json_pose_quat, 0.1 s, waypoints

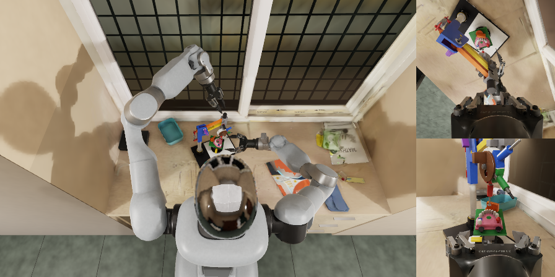R 529 -58 91, 17 95 -25, 98 -18 0, 81. L 561 -25 374, -22 -41 -89, 88 -48 1, 31. Camera -151 26 1309, 50 2 -86, 0 -100 -2
{"right": {"position": [0.529, -0.058, 0.091], "rotation": [0.393, -0.608, -0.507, -0.468], "gripper": 0.081}, "left": {"position": [0.561, -0.025, 0.374], "rotation": [0.124, 0.836, 0.495, -0.202], "gripper": 0.031}}

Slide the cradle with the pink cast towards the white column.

{"right": {"position": [0.527, -0.068, 0.095], "rotation": [0.393, -0.605, -0.510, -0.469], "gripper": 0.083}, "left": {"position": [0.567, -0.016, 0.392], "rotation": [0.127, 0.833, 0.500, -0.200], "gripper": 0.033}}
